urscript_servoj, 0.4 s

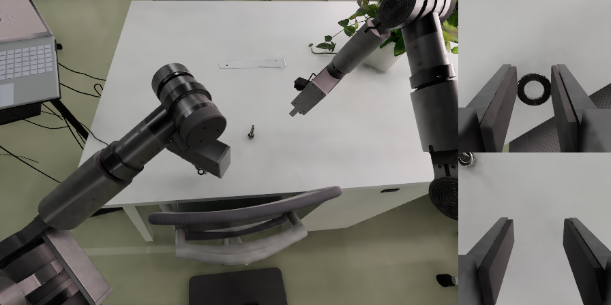R joints 151 -96 -96 -58 12 106 -31, 607 -159 126, 20 18 -96, 68 -73 0, 28. L joints -120 -98 145 -95 -20 111 -28, 467 120 67, 9 -7 -99, -58 -82 0, 18. Camera 207 97 560, 52 -9 -85, -10 -99 5
servoj([2.6389, -1.6739, -1.6751, -1.0117, 0.2047, 1.8442, -0.5348]) # right
rq_move(166) # right
servoj([-2.0972, -1.7036, 2.5344, -1.6581, -0.3484, 1.9435, -0.4808]) # left
rq_move(198) # left

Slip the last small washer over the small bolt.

servoj([-2.1039, -1.7067, 2.5338, -1.6587, -0.3493, 1.9342, -0.4740]) # left
rq_move(209) # left
